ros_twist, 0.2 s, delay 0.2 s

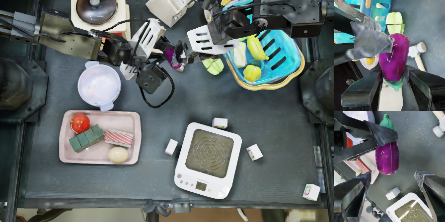R 23 -21 185, -3 58 -82, 35 -76 -55, 57. L 57 18 166, 25 -70 -67, -48 51 -71, 25. Camera -273 27 848, 25 -1 -97, 1 -100 1

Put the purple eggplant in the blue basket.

right_twist: {linear: {x: -0.003, y: 0.018, z: -0.025}, angular: {x: -0.01, y: -0.03, z: -0.01}}
right_gripper: {position: 0.058}
left_twist: {linear: {x: 0.000, y: 0.000, z: 0.000}, angular: {x: 0.00, y: 0.00, z: 0.00}}
left_gripper: {position: 0.018}
